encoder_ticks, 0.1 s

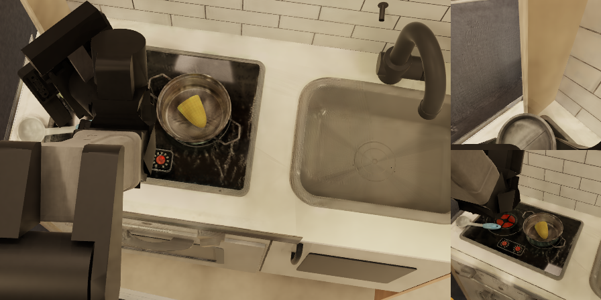R joints 6 116 48 34 -39 -22, 429 138 39, 58 69 -43, 76 -64 -1, 73. Camera 98 -115 876, 29 4 -96, 14 -99 0
2115,3362,2595,2436,1605,1794,73

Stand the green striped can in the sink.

2115,3363,2593,2443,1607,1796,74
